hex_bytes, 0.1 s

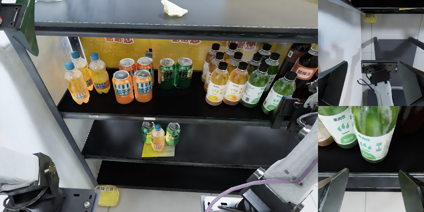R 394 434 400, 7 27 96, 100 2 -8, 83. L -291 182 346, 2 89 46, 100 0 -5, 87. Camera 790, 0 71 71, 100 0 0

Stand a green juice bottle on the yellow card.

8008008007FF8048090E4800800800800800800000
